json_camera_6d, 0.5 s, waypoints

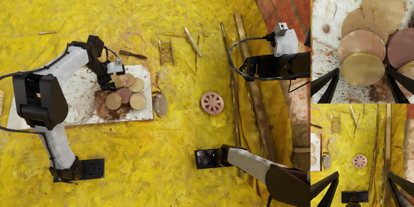R 324 -109 467, -4 -17 98, 100 -8 3, 98. L -219 -116 755, 25 32 91, 27 89 -38, 97. Camera 719, 2 -30 -95
{"right": {"position": [0.324, -0.109, 0.467], "rotation": [-0.070, -0.982, -0.173, 0.997, -0.076, 0.028], "gripper": 0.098}, "left": {"position": [-0.219, -0.116, 0.755], "rotation": [0.930, -0.341, -0.137, 0.268, 0.885, -0.380], "gripper": 0.097}}

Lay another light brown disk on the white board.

{"right": {"position": [0.324, -0.109, 0.467], "rotation": [-0.070, -0.982, -0.173, 0.997, -0.076, 0.028], "gripper": 0.098}, "left": {"position": [-0.220, -0.113, 0.758], "rotation": [0.927, -0.350, -0.134, 0.277, 0.881, -0.383], "gripper": 0.098}}
